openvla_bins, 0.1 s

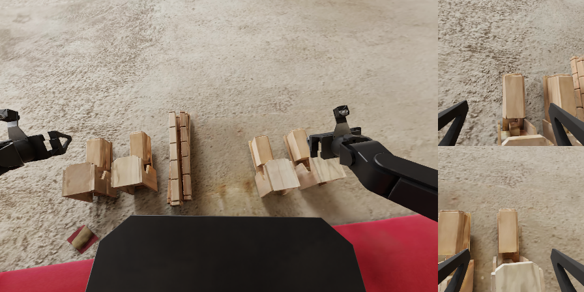R 327 -26 606, 0 -27 96, 98 -17 -5, 94. L -501 -13 588, -1 -27 96, 98 -18 -4, 94. Base. Camera 762, 1 -49 -87

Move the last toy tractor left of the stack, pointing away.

128 128 128 128 128 128 242 128 127 128 129 129 128 241 128 128 128
